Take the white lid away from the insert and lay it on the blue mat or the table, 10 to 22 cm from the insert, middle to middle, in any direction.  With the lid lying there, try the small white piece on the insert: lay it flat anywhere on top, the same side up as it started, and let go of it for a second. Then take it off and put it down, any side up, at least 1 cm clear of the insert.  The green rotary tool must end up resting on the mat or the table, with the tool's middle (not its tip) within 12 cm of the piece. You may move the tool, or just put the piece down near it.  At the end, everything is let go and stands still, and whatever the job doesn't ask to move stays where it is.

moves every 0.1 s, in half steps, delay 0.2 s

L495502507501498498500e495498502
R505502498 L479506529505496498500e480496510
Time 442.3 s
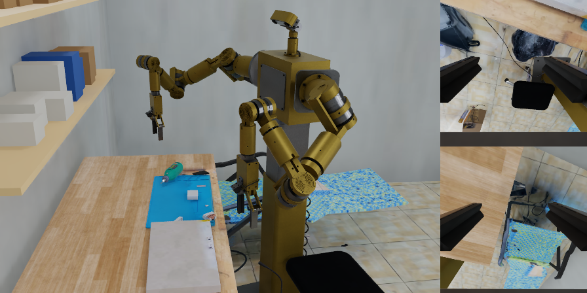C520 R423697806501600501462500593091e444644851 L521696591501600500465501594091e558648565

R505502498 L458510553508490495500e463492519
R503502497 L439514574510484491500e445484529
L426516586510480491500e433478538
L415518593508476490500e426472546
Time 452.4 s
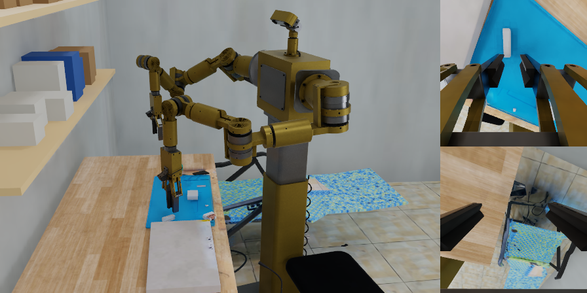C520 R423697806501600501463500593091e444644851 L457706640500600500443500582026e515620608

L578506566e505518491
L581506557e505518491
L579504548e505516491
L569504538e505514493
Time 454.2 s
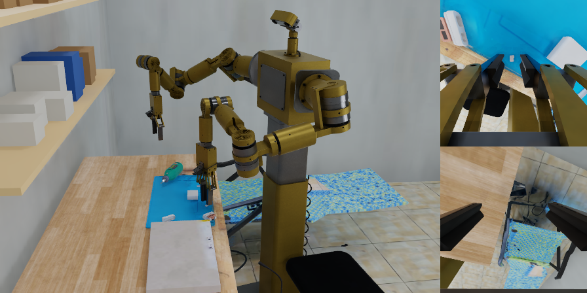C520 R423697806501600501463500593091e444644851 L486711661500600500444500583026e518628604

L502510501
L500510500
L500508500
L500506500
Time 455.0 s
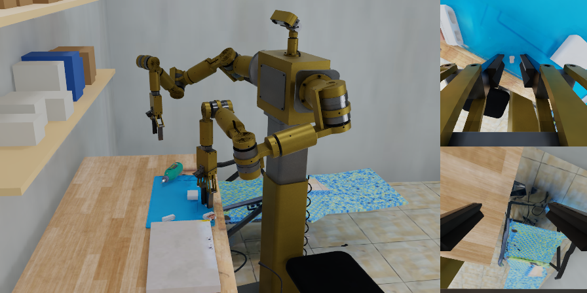C520 R423697806501600501463500593091e444644851 L487714661500600500444500583024e519630604

L500500500500500500492
L500500500500500500492
L500500500500500500494
L500500500500500500495
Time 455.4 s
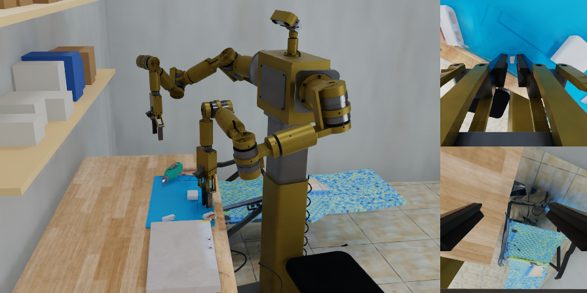C520 R423697806501600501463500593091e444644851 L486714661500600500443500582013e519630603

L500500500500500500495
L500500500500500500495
L500500500500500500495
hold
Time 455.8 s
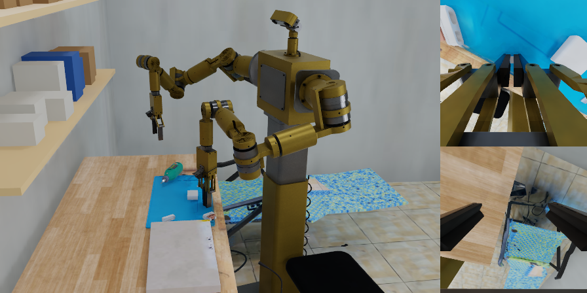C520 R423697806501600501463500593091e444644851 L486714661500600500443500582005e519630603

hold
L500494500500500500506
L500488500
L500480500
L499472502
L497482501
L497494501
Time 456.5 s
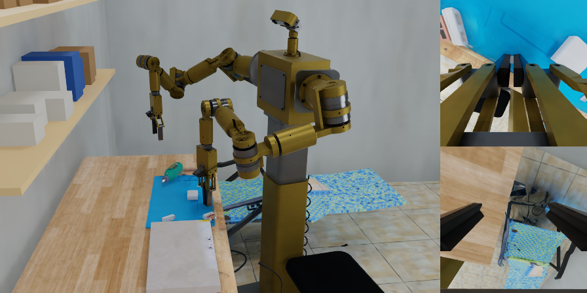C520 R423697806501600501463500593091e444644851 L487712661501600500443501582004e518629603

hold
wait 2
L504496472500508500500e508496473
L520488409500524500500e531486415
L534480364500534500500e554480375
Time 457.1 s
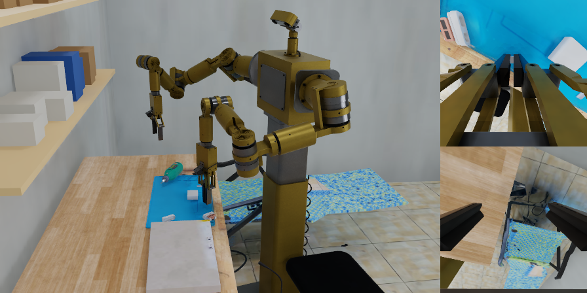C520 R423697806501600501463500593091e444644851 L487710660501600500445500583004e519627601

L532482382499526502500e553482396
L514492443499506502500e527490450
L503498486
hold
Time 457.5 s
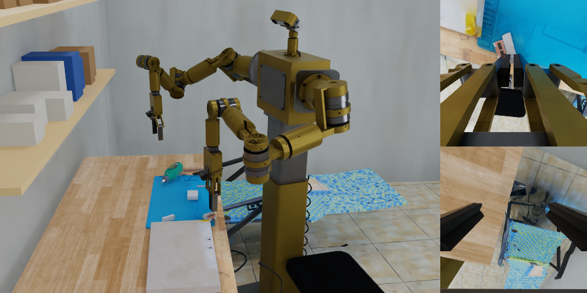C520 R423697806501600501463500593091e444644851 L493707639500600500463500593004e526624584

hold
hold
L494502498
L491504495
L491502495
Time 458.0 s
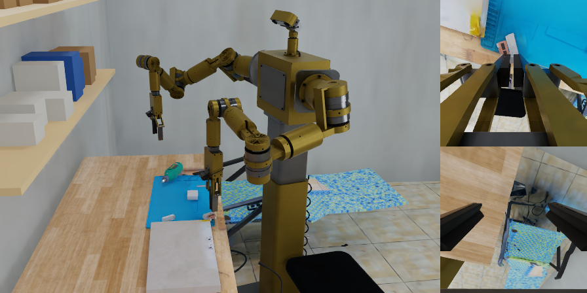C520 R423697806501600501463500593091e444644851 L493707639500600500462500593004e527624583

L492502497
L492502497
L492502497
L496502499
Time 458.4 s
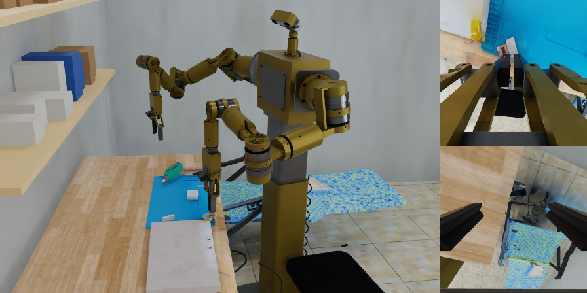C520 R423697806501600501463500593091e444644851 L492707638500600500462500593004e527624583

L496502501
L496502501
L496504499
L496504499
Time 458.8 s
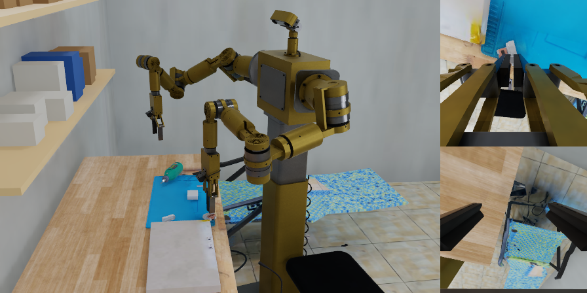C520 R423697806501600501463500593091e444644851 L490708638500600500462500593004e527624583

L496502499
L496502499
hold
L500502500
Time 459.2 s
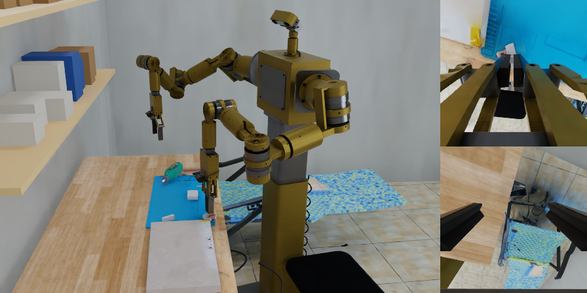C520 R423697806501600501463500593091e444644851 L489708637500600500462500593004e527624583

L500504500
L500506500
L500506500
hold
L500504500
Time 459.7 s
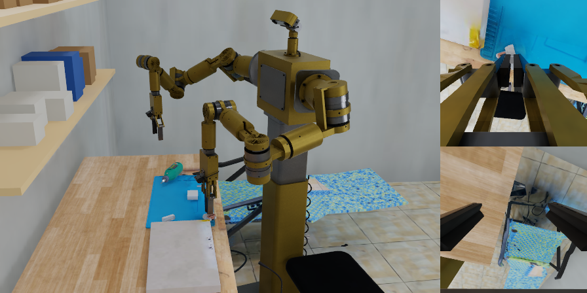C520 R423697806501600501463500593091e444644851 L489709637500600500462500593004e527624583

L500504500
hold
L500502500500502500514
L500502500500502500512
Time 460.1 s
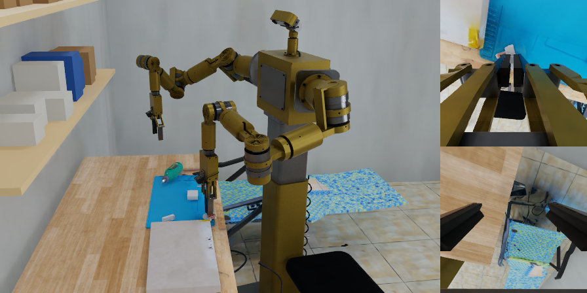C520 R423697806501600501463500593091e444644851 L489709637500600500462500593004e527625583

L500500500500500500509
hold
hold
hold
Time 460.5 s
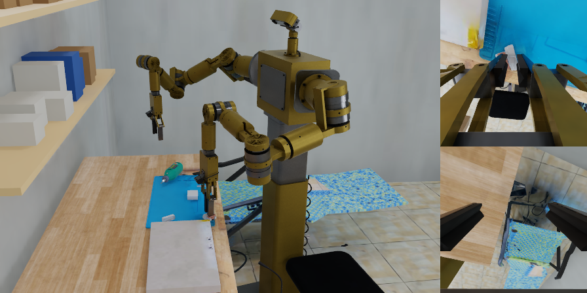C520 R423697806501600501463500593091e444644851 L489710637500600500463500593015e527625583

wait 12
L500500500500500500495
L500500500500500500495
L500500500500500500493
L500500500500500500495
L500500500500500500495
L500500500500500500495
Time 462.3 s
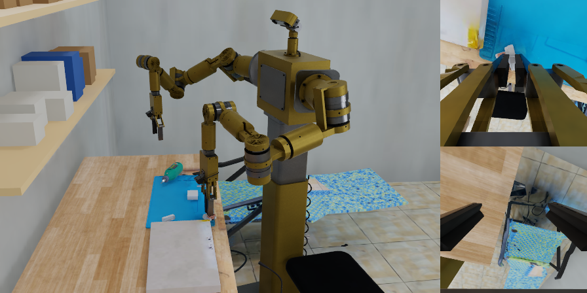C520 R423697806501600501463500593091e444644851 L489710637500600500463500593007e527625583

L500500500500500500495
hold
L500500500500500500506
L500494500
L500488500
L500484500
L500480500
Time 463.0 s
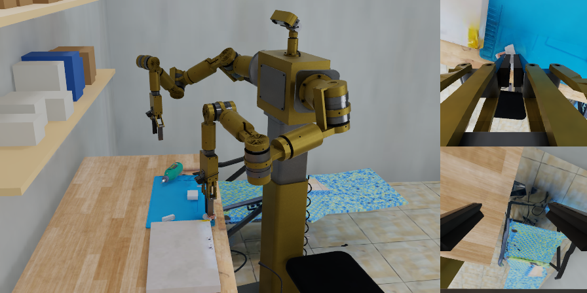C520 R423697806501600501463500593091e444644851 L489709637500600500463500593004e527624583

L498478499
L497478501
L499486502
L497496501
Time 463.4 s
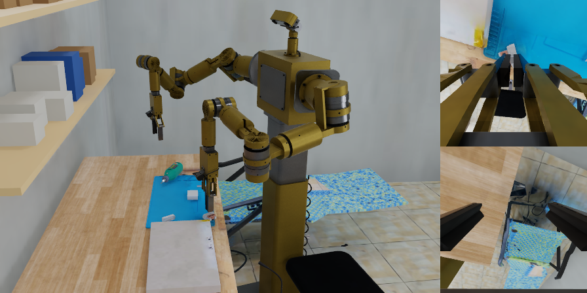C520 R423697806501600501463500593091e444644851 L489705637500600500463500593004e526622583

hold
hold
L492500516502502501500e494500511
L469504561508504503500e478504537
L443510617515510505500e463510572
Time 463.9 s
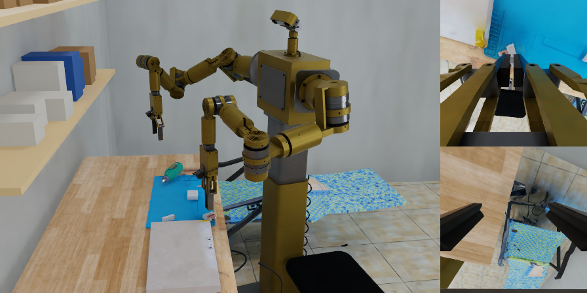C520 R423697806501600501463500593091e444644851 L489704638500600500463500593004e525622585

L429512666519514507500e454512603
L427512695521514507500e454512626
L436510711522518510500e463514638
L450508709520518509500e476512638
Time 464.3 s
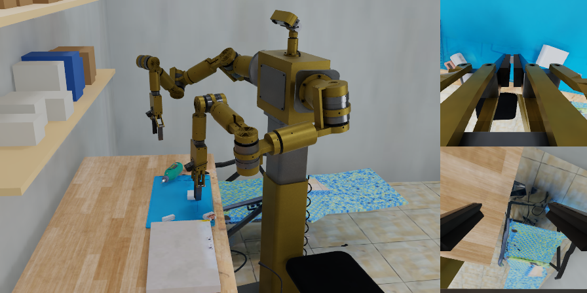C520 R423697806501600501463500593091e444644851 L475706665495599512470487594004e519623600

L468504684516516508500e489508626
L484502645512512507500e496506599
L496502592509508505500e502504560
L502500537e503502522
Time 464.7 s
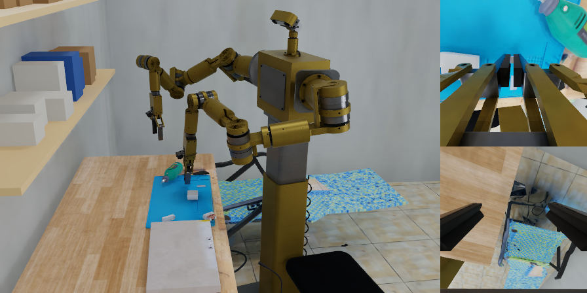C520 R423697806501600501463500593091e444644851 L464707704490596526482472594004e514625625

L502500507
hold
hold
hold
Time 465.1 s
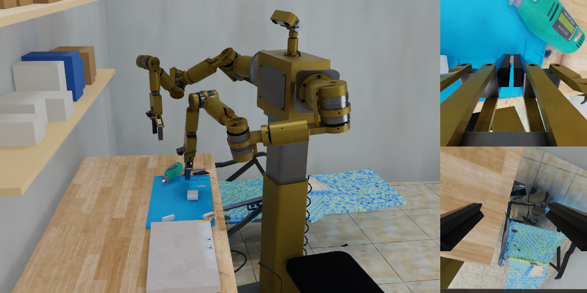C520 R423697806501600501463500593091e444644851 L464707712489595530485469594004e514626631

hold
L500508500
L500516500
L501520498
L501520498
L502516501
L502512501
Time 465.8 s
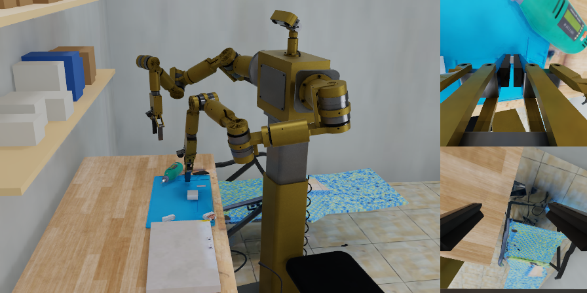C520 R423697806501600501463500593091e444644851 L464710713489595530485469594004e514627631

L500508500
L500506500e498490499
Le496490499
L496500494
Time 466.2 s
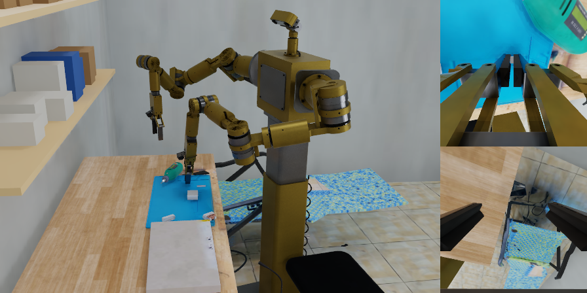C520 R423697806501600501463500593091e444644851 L464712713490595530485469594004e515628631

L498500499500500500518
L500500500500500500518
L500500500500498500513
hold
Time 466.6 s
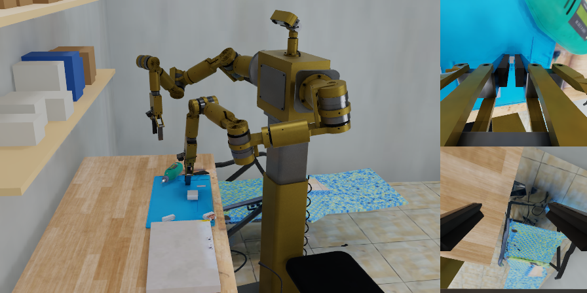C520 R423697806501600501463500593091e444644851 L464713712490595529485469594008e514628631

hold
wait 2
L500494500
L500488500
L501480496
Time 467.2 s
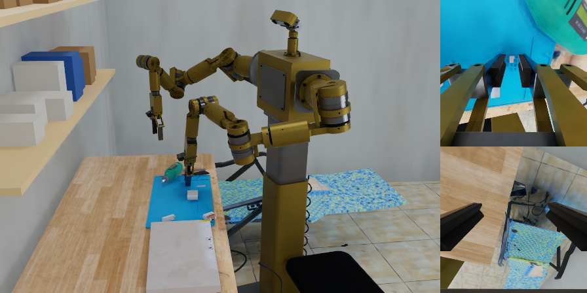C520 R423697806501600501463500593091e444644851 L464713712490595529484469594020e514628631

L503474492
L499482496
L499482496
L503476492
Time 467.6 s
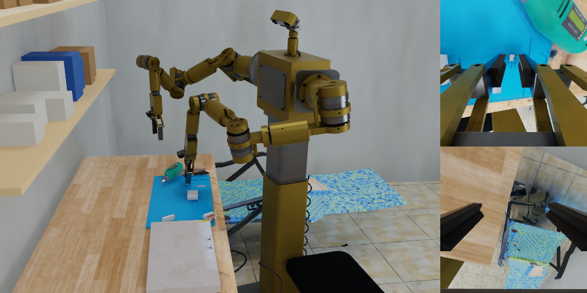C520 R423697806501600501463500593091e444644851 L464709711489595529484470594020e514626630

L499484496
L499482496e496480494
L503476492e495476492
L496482492
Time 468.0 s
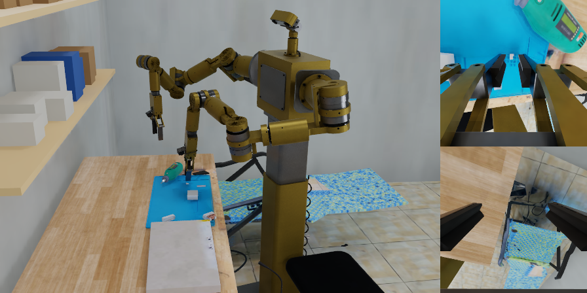C520 R423697806501600501463500593091e444644851 L465705710490595529484469594020e513624628

L496494499
hold
hold
hold
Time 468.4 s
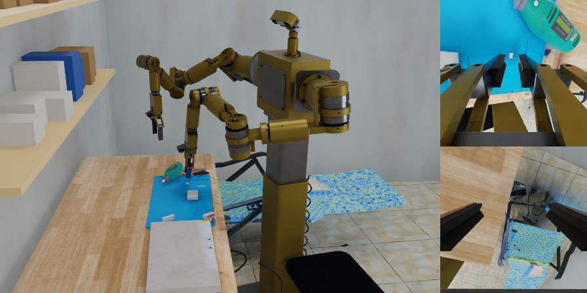C520 R423697806501600501463500593091e444644851 L465703710489595529484469594020e513621627

hold
hold
hold
hold
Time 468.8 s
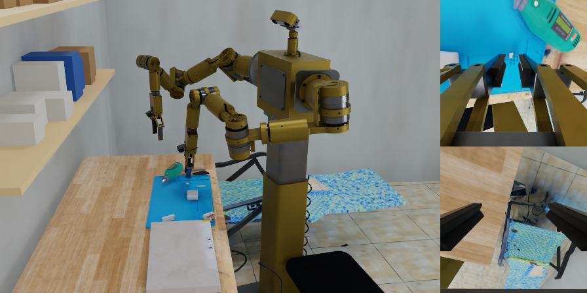C520 R423697806501600501463500593091e444644851 L465703710489595529484469594020e513621627

hold
hold
hold
hold
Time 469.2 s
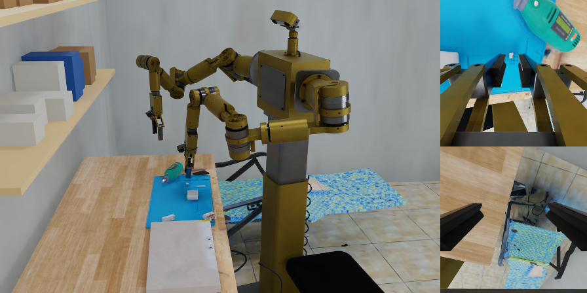C520 R423697806501600501463500593091e444644851 L465703710489595529484469594020e513621627

hold
hold
hold
hold
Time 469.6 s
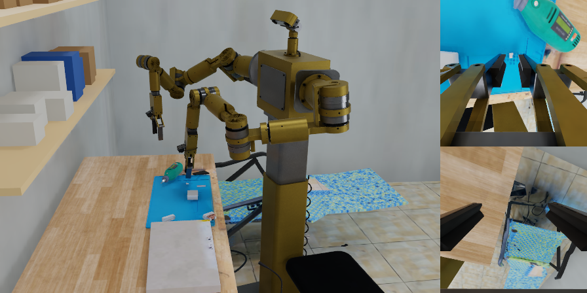C520 R423697806501600501463500593091e444644851 L465703710489595529484469594020e513621627

done
